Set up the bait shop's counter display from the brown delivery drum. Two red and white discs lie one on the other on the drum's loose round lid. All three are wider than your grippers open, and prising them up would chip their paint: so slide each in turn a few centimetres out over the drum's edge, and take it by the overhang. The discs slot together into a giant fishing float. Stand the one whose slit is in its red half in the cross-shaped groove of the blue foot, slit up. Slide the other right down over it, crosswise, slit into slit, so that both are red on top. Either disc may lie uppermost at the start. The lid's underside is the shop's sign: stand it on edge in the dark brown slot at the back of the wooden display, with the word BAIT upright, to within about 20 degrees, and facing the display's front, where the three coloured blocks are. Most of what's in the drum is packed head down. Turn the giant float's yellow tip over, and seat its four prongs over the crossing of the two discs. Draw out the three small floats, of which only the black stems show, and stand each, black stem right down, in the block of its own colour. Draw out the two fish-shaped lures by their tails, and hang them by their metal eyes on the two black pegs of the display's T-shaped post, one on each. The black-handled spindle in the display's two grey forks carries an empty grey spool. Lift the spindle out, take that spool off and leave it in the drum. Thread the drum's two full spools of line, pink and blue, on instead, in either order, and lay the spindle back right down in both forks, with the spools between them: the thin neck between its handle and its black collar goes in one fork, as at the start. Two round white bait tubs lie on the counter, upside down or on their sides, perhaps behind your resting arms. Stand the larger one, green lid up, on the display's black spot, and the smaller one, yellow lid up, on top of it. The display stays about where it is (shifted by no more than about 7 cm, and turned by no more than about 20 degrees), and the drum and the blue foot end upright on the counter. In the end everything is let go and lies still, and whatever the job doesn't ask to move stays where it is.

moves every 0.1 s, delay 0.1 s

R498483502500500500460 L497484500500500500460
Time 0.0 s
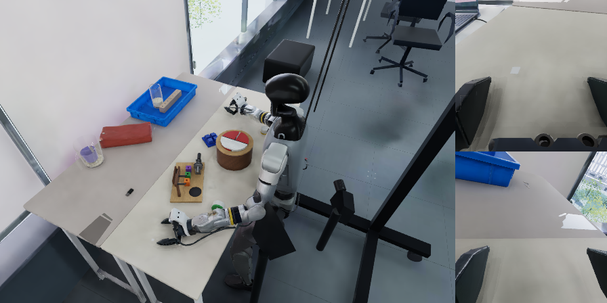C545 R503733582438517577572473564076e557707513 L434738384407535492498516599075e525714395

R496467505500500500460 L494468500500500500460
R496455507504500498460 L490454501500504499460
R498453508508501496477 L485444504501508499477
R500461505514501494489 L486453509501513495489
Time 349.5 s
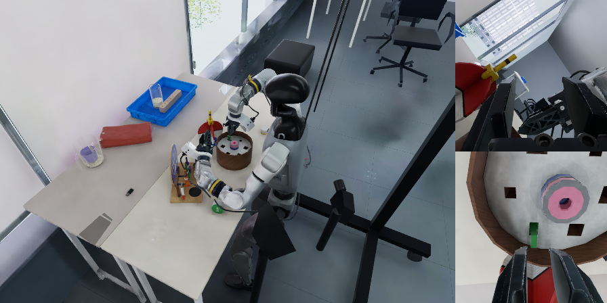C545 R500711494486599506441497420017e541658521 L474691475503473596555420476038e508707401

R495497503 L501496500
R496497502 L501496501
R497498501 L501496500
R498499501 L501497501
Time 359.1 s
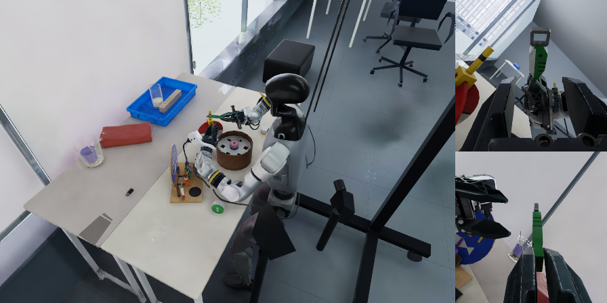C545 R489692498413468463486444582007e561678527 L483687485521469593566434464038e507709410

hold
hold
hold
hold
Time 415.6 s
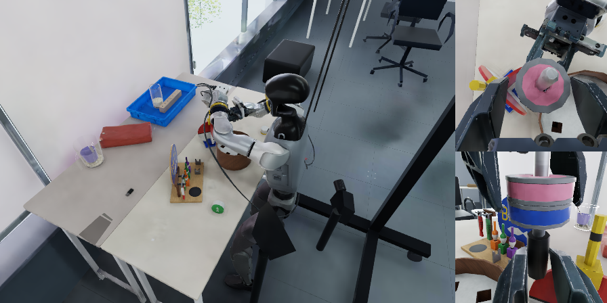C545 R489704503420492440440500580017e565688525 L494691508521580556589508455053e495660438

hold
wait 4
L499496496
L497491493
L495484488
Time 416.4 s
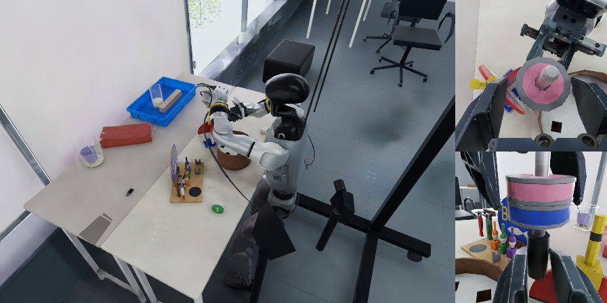C545 R489704503420492440440500580017e565687525 L493690506521580556589507456053e494659437

L495478485
R497500495507499497490 L491475479502499499500
R494501490514497495490 L488474475503499498500
R493503485518496493490 L484477472505497496500
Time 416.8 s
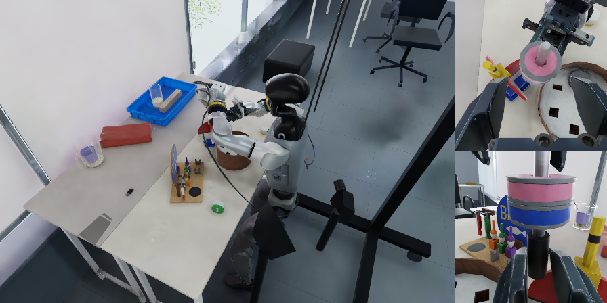C545 R487703502421500439439494579017e565685526 L489681498521578558591506459053e493656430

R493506485517496492490 L482480472507497495500
R495506489514498493490 L485484477507498495500
R495507489514498493490 L486487476507497495500
R494507489514498493490 L486487473508496495500
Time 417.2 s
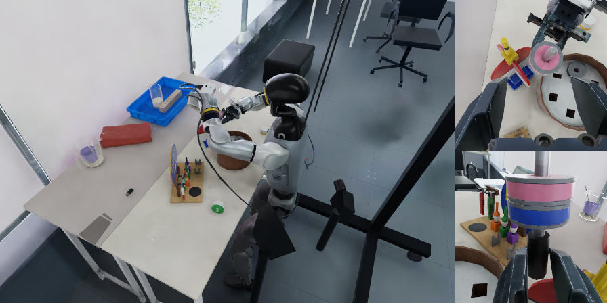C545 R486704499423515438436486575017e563680527 L483676490523573564593504463053e491656421

R495505490513497494490 L487488474507496495500
R494506491513497494490 L488489474508497495500
R494507491515497493490 L487489472508497495500
R494507492513498494490 L487490473507497496500
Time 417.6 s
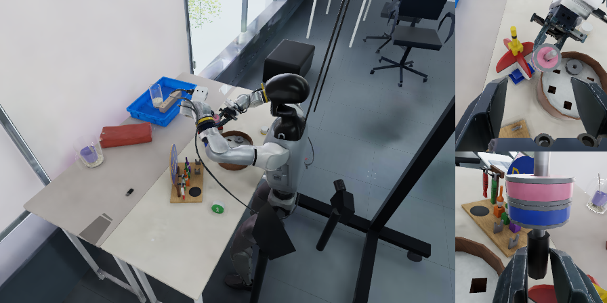C545 R483704496427530438432478570017e560677527 L476673479522565572596500471053e491658411

R494508491514498493490 L492493472507497497500
R492508491514498493490 L493497468508496497500
R493507491513497494490 L495499470507496498500
R493509492513497493490 L503504474507498501500
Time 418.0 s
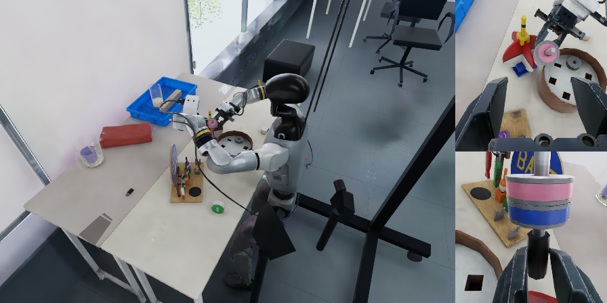C545 R481705493432545442428472563017e556675527 L472672468520559579597498477053e494661400

R493509492515497493490 L508510472506497503500
R493508493513497494490 L509510475505498503500
R493510494514497493490 L516512482504500506500
R492510493515497493490 L519518485503500507500
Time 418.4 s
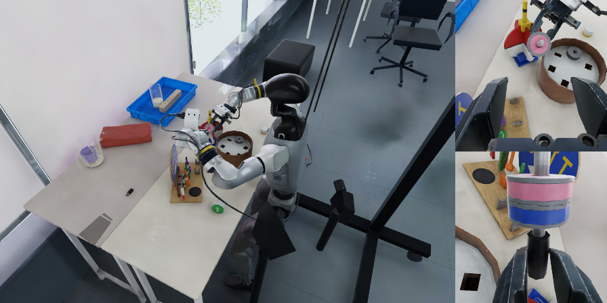C545 R479707489440560447422468553017e549673525 L475679457513556582598501483053e501665388

R492508495514498494490 L518517486503499507500
R492509497514498494490 L521517492503501508500
R491509496514497494490 L523521493503501510500
R491508496513497495490 L521520494502500509500
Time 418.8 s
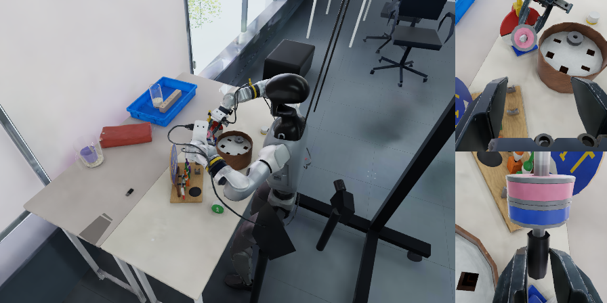C545 R476709486447572455417466544017e541671523 L481688451507558581598509485053e510663380

R491509497514497494490 L521519497503501510500
R490510497515497494490 L521523498503500510500
R490508496514497495490 L519524496501499508500
R490509499514498495490 L518526498501499509500
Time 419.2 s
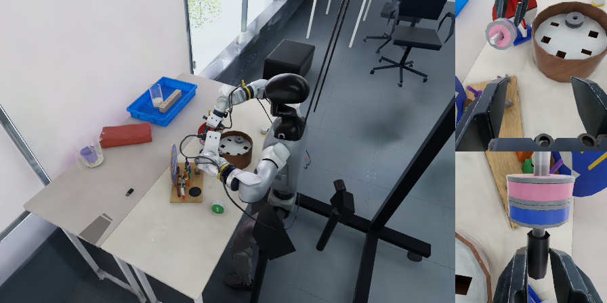C545 R474712484454580463413466535017e534670519 L487696450500557582597519486053e517659377

R488509498515497495490 L517531497502497510500
R489508498514497496490 L516531496501497508500
R488509499515496496490 L512533496502495508500
R488511499517496495490 L508537496502493508500
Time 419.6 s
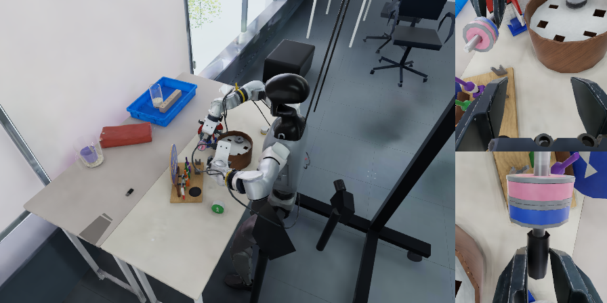C545 R471715483461588473409467525017e527668513 L491705449489555583595531492053e518658377

R489508499514496497490 L506533495501494506500
R488510500515496497490 L497529495502491505500
R486512499517495496490 L487529494504487504500
R485515497519494496490 L479526492504485501500
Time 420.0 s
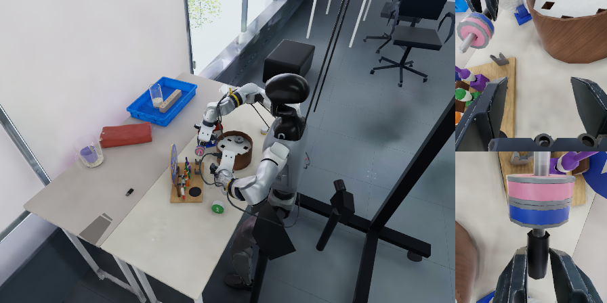C545 R468719479469594486405471512017e521668505 L490715448476550583593538504053e516663376

R487515501517495497490 L476519490503487500500
R488512505514497499490 L477512491503489499500
R491506505509498500490 L487509494502493498500
R493503505505500501490 L489507494502493497500
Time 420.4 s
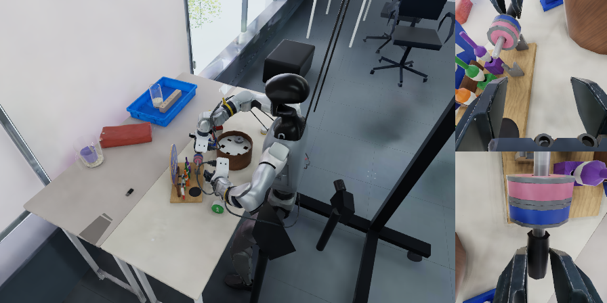C545 R465724478474596497403474502017e517670496 L481720446465546581590539517053e514670376

R495502505503500502490 L491507495502494497500
R497503503 L490507496502494497500
R498504503 L492506496501495497500
R498504503 L493506495501495498500e503508498
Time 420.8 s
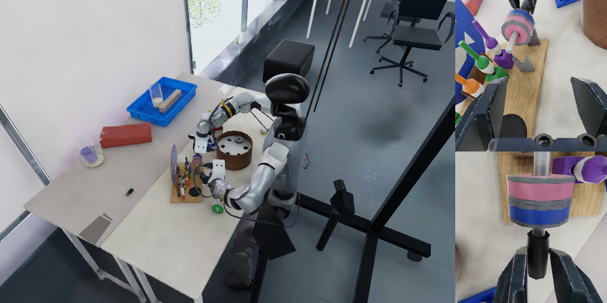C545 R465725478473596498404473501017e516671495 L477721445460545580590537524053e514673376

R497504504 L493505496501496498500e503508498
R497504503 L491503497502496499500
R497503502 L490500498501497500500
R497501502 L495503498
